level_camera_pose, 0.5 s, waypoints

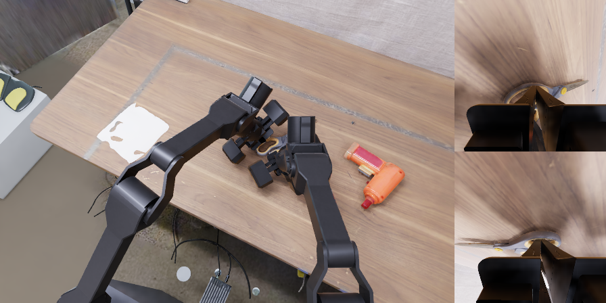R 133 753 356, -13 86 50, -87 14 -46, 0. L 101 748 408, 46 86 22, 71 -50 49, 0. Camera 771, 0 90 44, 100 0 0
R533688339487586550413514454000 L525687352546586522571450549000

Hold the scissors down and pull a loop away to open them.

R533689340487586550413514453000 L526687352545587522572450549000
